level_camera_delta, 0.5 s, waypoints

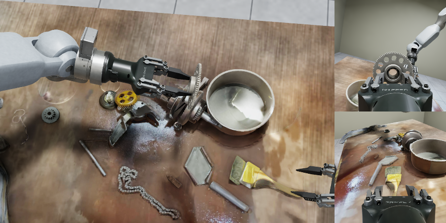R 315 943 174, -80 55 24, 35 11 93, 56. L 45 789 358, 98 14 -17, -13 -26 -96, 43. Camera 1032, 0 94 35, 100 0 0

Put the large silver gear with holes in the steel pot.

R376403613497495557501 L500500500500500500457
